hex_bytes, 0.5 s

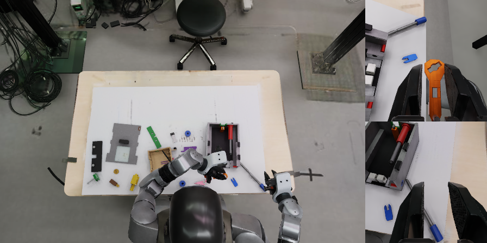R 327 947 107, -14 58 81, 98 -2 18, 23. L 166 967 103, 77 58 -27, 1 -43 -90, 21. Camera 1115, 1 95 31, 100 -1 0

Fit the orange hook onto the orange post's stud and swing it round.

800800800800800800B618E381D6CD6D7CD7414FFF
